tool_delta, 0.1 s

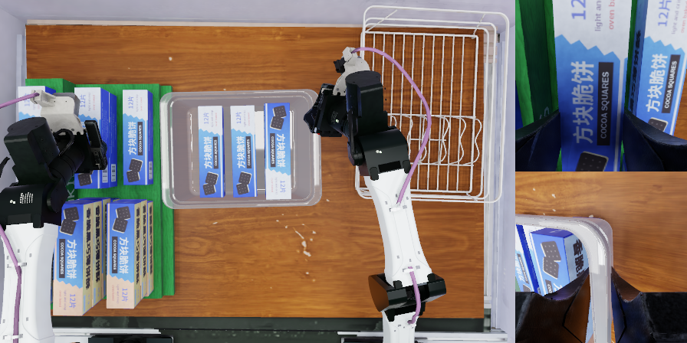R 119 861 107, -39 81 45, 91 42 2, 17. L -349 841 41, 0 85 53, 100 0 2, 52. Camera 971, 0 100 -2, 100 0 0

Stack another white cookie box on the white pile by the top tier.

R498502502498500500483 L501499502502502500516
